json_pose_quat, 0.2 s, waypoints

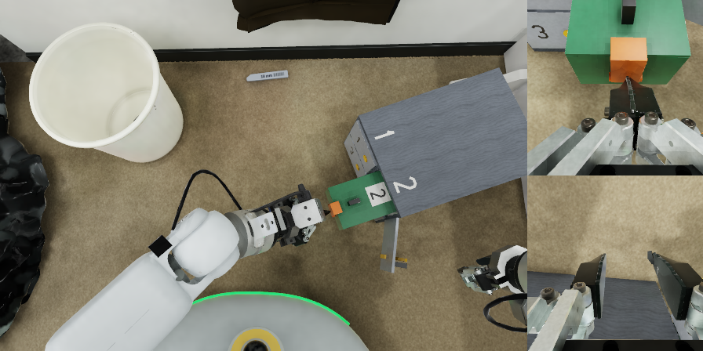R 273 -328 189, -1 0 -100, -42 91 0, 40. L 369 -74 143, 24 -67 -71, -94 -34 0, 0. Camera 306 1 860, 19 8 -98, 3 -100 -7
{"right": {"position": [0.273, -0.328, 0.189], "rotation": [0.002, 0.215, -0.977, -0.001], "gripper": 0.040}, "left": {"position": [0.369, -0.074, 0.143], "rotation": [0.221, 0.755, -0.531, 0.313], "gripper": 0.000}}

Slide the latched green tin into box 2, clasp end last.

{"right": {"gripper": 0.039}, "left": {"position": [0.378, -0.100, 0.144], "rotation": [0.220, 0.755, -0.532, 0.315]}}
